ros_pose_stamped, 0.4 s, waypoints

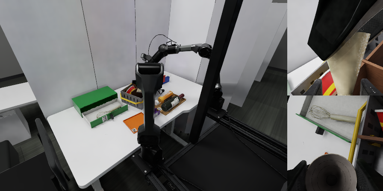R 386 26 249, 19 73 -65, 41 -66 -63, 43. L 362 51 213, 86 -39 -33, -48 -84 -24, 34. Camera -306 599 662, 64 -55 -54, -65 -76 0
right_pose: {position: {x: 0.3863, y: 0.0262, z: 0.2491}, orientation: {x: -0.895, y: -0.154, z: -0.173, w: 0.380}}
right_gripper: {position: 0.0433}
left_pose: {position: {x: 0.3624, y: 0.0508, z: 0.2126}, orientation: {x: 0.768, y: -0.277, z: 0.575, w: 0.049}}
left_gripper: {position: 0.0341}

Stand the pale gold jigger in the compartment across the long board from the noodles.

right_pose: {position: {x: 0.4834, y: -0.0487, z: 0.2755}, orientation: {x: -0.891, y: -0.253, z: -0.312, w: 0.212}}
right_gripper: {position: 0.0000}
left_pose: {position: {x: 0.2868, y: 0.1184, z: 0.2661}, orientation: {x: 0.773, y: -0.241, z: 0.572, w: 0.128}}
left_gripper: {position: 0.0352}
